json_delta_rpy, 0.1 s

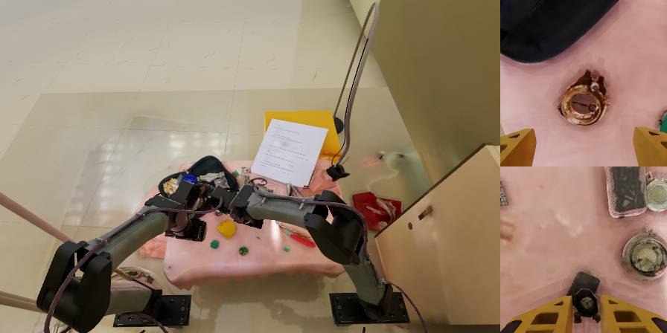R 282 20 33, 40 -15 -90, -34 -94 0, 14. L 217 222 47, 16 -2 -99, -15 -99 -1, 61. Camera -114 20 894, 57 1 -82, -1 -100 -1

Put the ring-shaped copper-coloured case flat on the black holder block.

{"right": {"position": {"x": 1.0, "y": -0.1, "z": -2.0}, "grip": 0.09}, "left": {"position": {"x": 0.3, "y": 0.2, "z": -3.2}}}
